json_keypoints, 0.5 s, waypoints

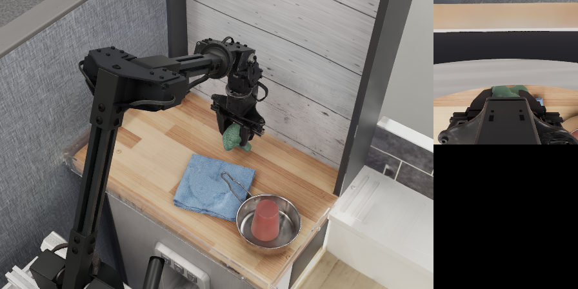R 372 48 48, 0 0 -100, 2 -100 0, 31. Camera -163 -340 771, 51 41 -75, 62 -78 0
{"arm": {"points": [372.3, 47.3, 168.0, 371.1, 73.2, 48.0, 372.3, 22.0, 47.9]}}

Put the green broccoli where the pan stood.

{"arm": {"points": [376.9, 40.3, 151.5, 377.6, 51.3, 31.6, 378.2, 31.4, 31.4]}}
